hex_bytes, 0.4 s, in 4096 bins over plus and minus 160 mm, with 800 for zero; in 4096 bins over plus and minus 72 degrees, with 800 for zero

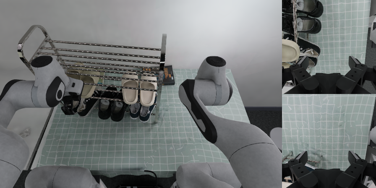R 262 759 428, 0 100 1, 2 1 -100, 85. L -345 728 417, -1 100 4, -5 4 -100, 85. Camera 1091, -1 83 55, 100 1 0

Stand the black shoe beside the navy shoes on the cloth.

8008008008008008000039566959818287FC9F7002
